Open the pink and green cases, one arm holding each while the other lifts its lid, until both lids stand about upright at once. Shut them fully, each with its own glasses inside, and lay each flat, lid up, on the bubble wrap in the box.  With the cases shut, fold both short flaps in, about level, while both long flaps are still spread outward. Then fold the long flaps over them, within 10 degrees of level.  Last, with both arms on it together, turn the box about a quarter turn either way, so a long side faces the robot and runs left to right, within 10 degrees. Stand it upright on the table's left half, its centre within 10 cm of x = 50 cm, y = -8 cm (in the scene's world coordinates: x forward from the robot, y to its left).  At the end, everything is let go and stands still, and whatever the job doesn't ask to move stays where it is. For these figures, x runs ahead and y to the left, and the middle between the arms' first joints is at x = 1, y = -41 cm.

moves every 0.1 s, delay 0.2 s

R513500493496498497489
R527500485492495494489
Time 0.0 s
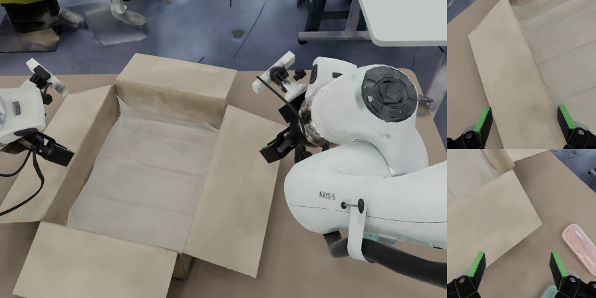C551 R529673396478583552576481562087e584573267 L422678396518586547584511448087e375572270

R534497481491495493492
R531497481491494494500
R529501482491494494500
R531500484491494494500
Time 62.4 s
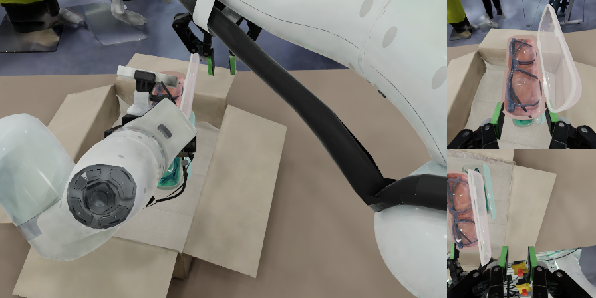C551 R502635398505600491600495493025e559580302 L473660390505561579600500494058e416589244

R529516486502498512489 L463502508500502500490
R523507490501499509500 L477503505
R518508491502499508500 L484503503
R519512492503499509500 L484503503
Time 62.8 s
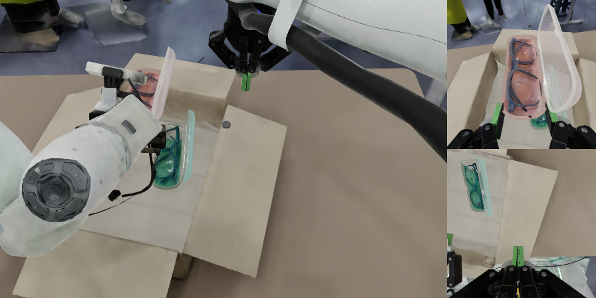C551 R511640394492599493600508495000e575575294 L461660393506560579600500493058e413587246

R530515486503499512500 L475504505
R523507489502499508500 L485504502
R517508492502499507500 L496515499500502500490
R517512492502499508500 L500525499
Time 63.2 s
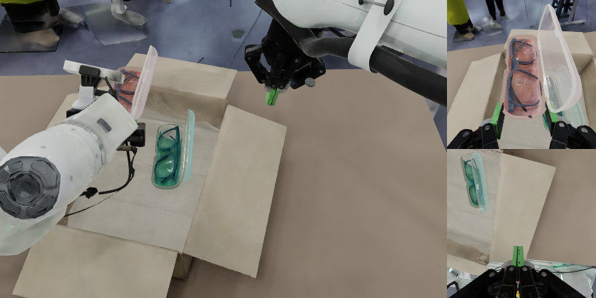C551 R521645390478597495598522497000e591574287 L453661395506560580600500493058e412585247

R530515487502499513500e534506472 L495533502
R521505490502500509500e523504478 L496519502
R516506492502500507500 L501520500499501499490
R516510491503499508500 L502528498497501500490
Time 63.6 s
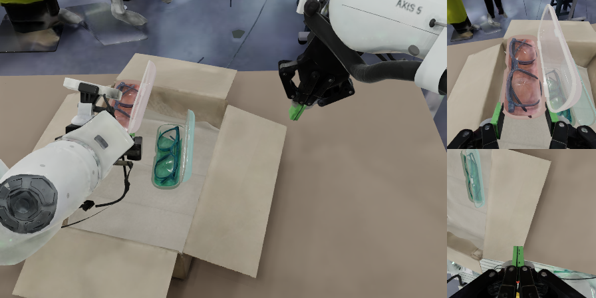C551 R531649386465594497594534499000e603576280 L452671395507560580600501491058e416586251

R531514487503499513500 L500540499496501500490
R523506490502500509500 L500523501
R504500497 L502521500498500499490
R493499504 L503528499497500500490
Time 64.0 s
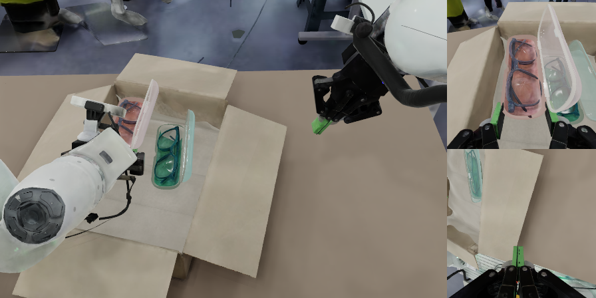C551 R540653382453588499588547501000e612579272 L451682395507563577600501490058e421588256

R498500503 L501537499497500500490
R503498501 L501528502497500499490
R501497500 L501522500496500500490
L503519499495500500490
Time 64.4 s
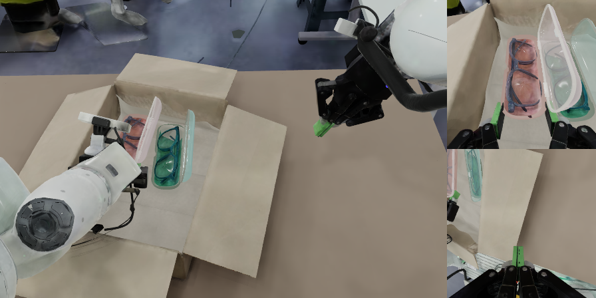C551 R539654382453589500589547501000e613580272 L451693395507566575600500490058e426590263

L502519499494500500490
L501512499496500500490
L501506498
L499501497500500500514
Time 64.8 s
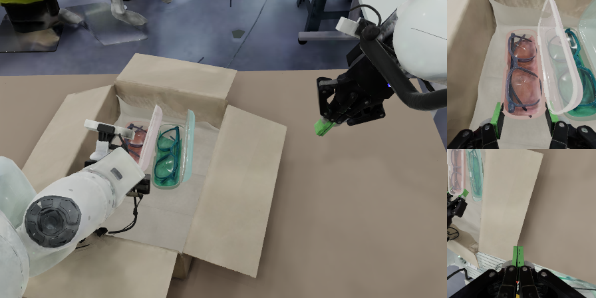C551 R539653382453588500588547501000e614580271 L452700395507570571600500491058e428591268

L497501497500500500514
L495501496500500500514
L495500495500500500508
L497494488
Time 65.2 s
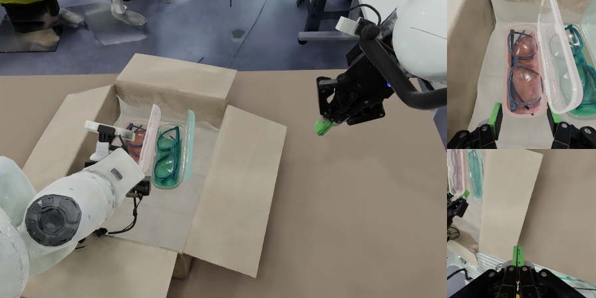C551 R539653382453588499588547501000e613580271 L451701395506571571600500491067e427590269

L498488482
L500477484493503501500
L501470490486506502500
L500469497482506502500
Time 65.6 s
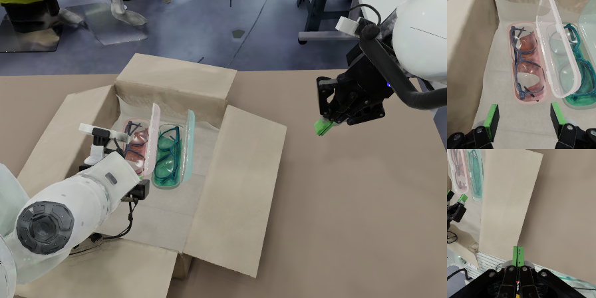C551 R539653382453588499588547501000e613580271 L450697390506571571599501490071e422587266

L499474497485505503500
L503478492490504503500
L503487493495502501500
L499494497495502501500
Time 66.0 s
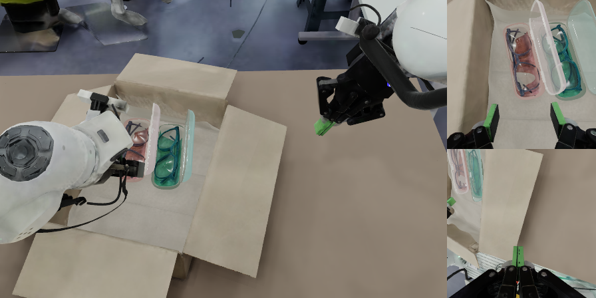C551 R539653382453588499588547501000e613580271 L451686390509583555598501482071e399575270

L498494498495502501500
L502491496494502501500
L502493497495502501500
L500495498496502501500
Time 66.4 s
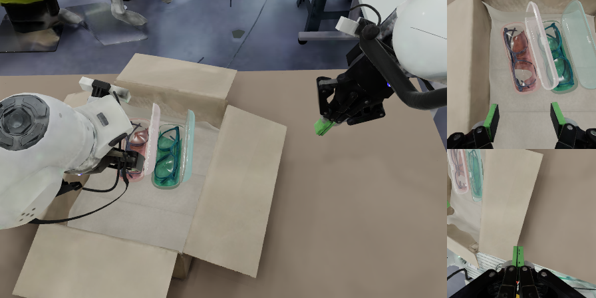C551 R539653382453588499588547501000e613580271 L451681388510587549598501480071e394574268

L500495498496502500500
L500496497496501501500
L500495497496501501500
L501497498
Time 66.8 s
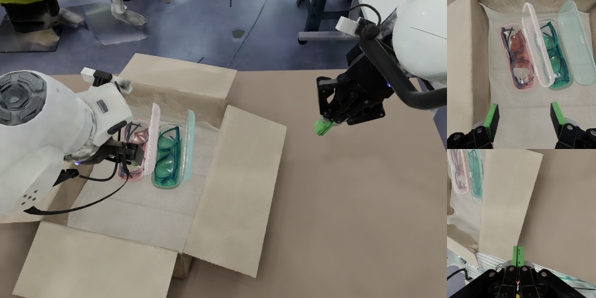C551 R539653382453588499588547501000e613580271 L451678388510589544597500477071e391573268

hold
L499503498
L500502499
L500502499
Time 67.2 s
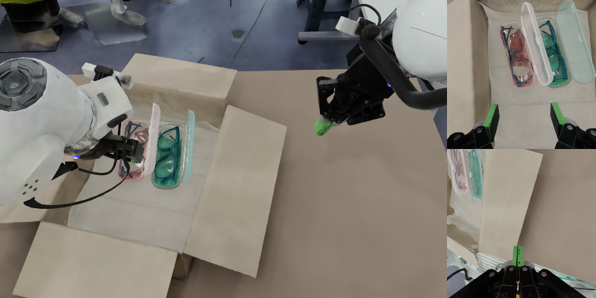C551 R539653382453588499588547501000e613580271 L451676388510590542597500477071e391573268

L500502499
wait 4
R487503506500501500500 L500486500
R473505511501502499500 L500471500
R465507515501503498500 L499463499
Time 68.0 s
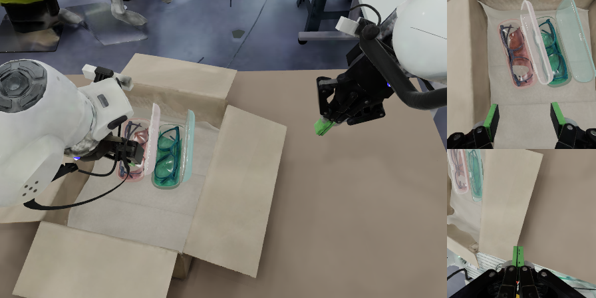C551 R539653383453588499588547501000e612579272 L452676388510591541597500477071e391573267

R467506514501503499500 L500469493502504504515
R471504514501503500500 L500476490505508507515
R471504513501504499500 L500478489506508508513
R468505513500504499500 L501486480506507509500
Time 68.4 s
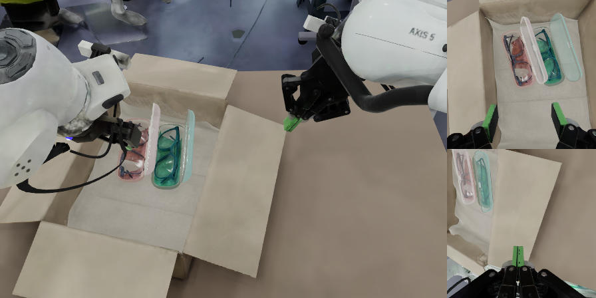C551 R526656387455589502589545498000e605576278 L452663387509590543596504472078e389574260

R467505514501503499500 L503495472506508509500
R470504514501503499500 L504500468506508509500
R469505513501504499500 L502498468507507509500
R468505514501504500500 L502499468506507510500
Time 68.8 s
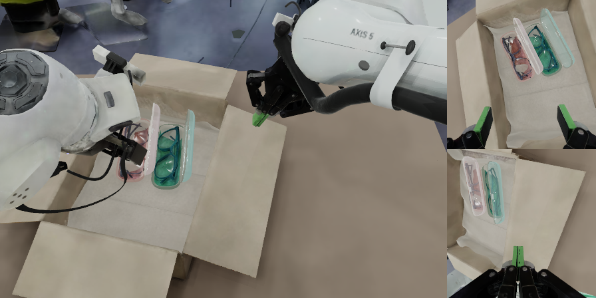C551 R513658392456590505590544494000e595574285 L454659378503587550590519462086e388577250

R470504514501503500500 L504501467506507509500
R469504514500503499500 L503500467506506509500
R468503514500503499500 L503501467506507510500
R469504514501503499500 L503500468506506510500
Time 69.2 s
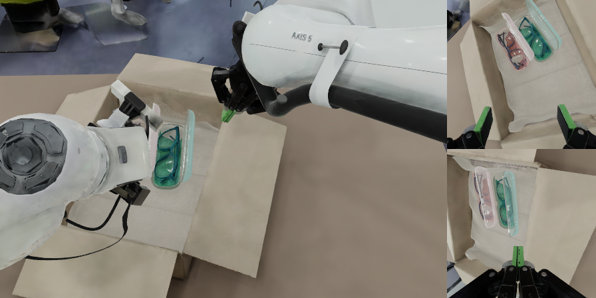C551 R500660397458590508590543490000e584574290 L456658365498582557582534454086e385582237

R470505513501504499500 L503500468506506510500
R470505513501504500500 L502500468506506511500
R470505513501503500500 L503501468505506510500
R475510512501503499500 L503500468505506510500
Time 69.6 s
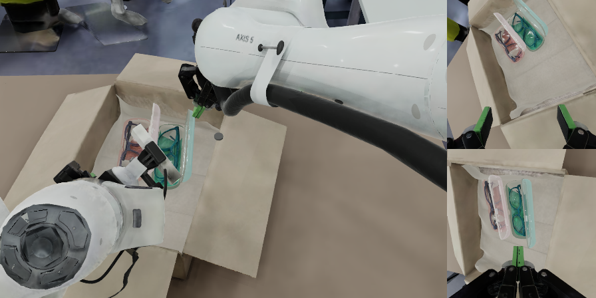C551 R487663402460591510590541486000e572575295 L459658351492577564570549449086e381588227

R480514510501504499500 L503500467505506511500
R482514508502504500500 L503500468505505511500
R485519506502503500500 L503499468505505511500
R489524505501503500500 L504500469505505511500
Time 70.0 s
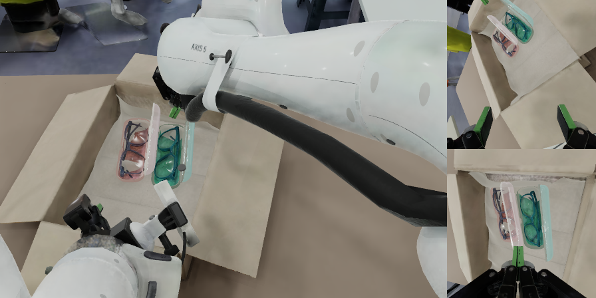C551 R477668405461591513590541482000e561578298 L462659337488571570556563446086e376592220

R492525505501503499500 L504500469504505511500
R494523504 L503502469505505512500
R495520501 L503506469505506514500
R498514501 L503507476505504511500
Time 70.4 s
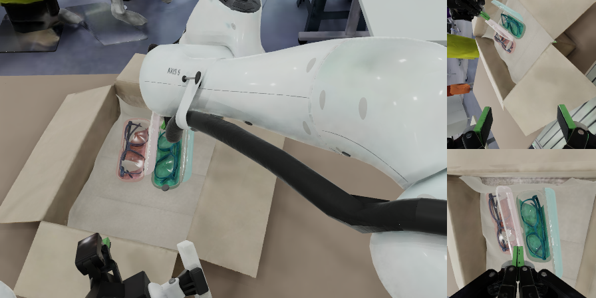C551 R472678407463592516589540479000e554581301 L464659324483564575540574446086e372596217

R496509503 L501517488504503511500
R492506503 L505529490505506513500
R492505503e497503506 L504530488506505511500
R486504506e494506508 L505513487506504505500
